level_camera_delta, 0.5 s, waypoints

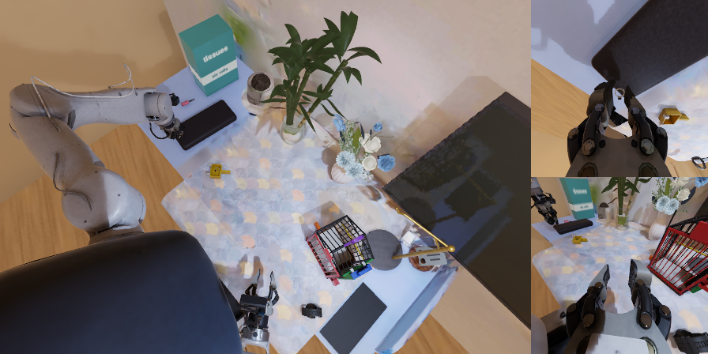R 1 847 15, 16 9 98, 99 -5 -16, 34. L -366 953 568, 0 99 15, 100 0 -4, 14. Camera 1020, 0 93 36, 100 0 0

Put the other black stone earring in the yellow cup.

R500500500500500500501 L589498412500571500486
